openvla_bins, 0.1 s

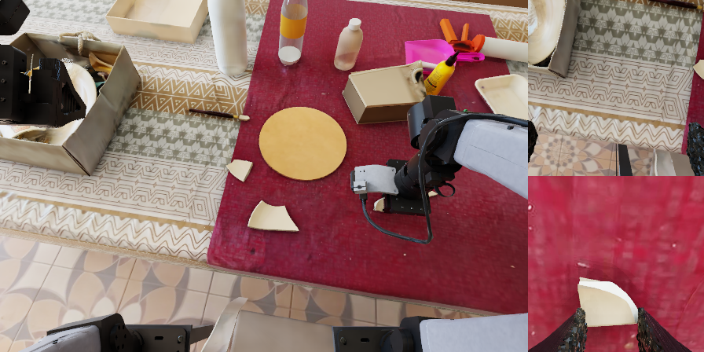R 258 55 568, 1 44 90, 12 -89 43, 33. L -269 -81 328, 0 2 100, 100 3 0, 94. Camera 551, 1 -46 -89

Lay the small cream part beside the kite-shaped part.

128 128 129 128 128 128 72 128 128 128 128 128 128 255
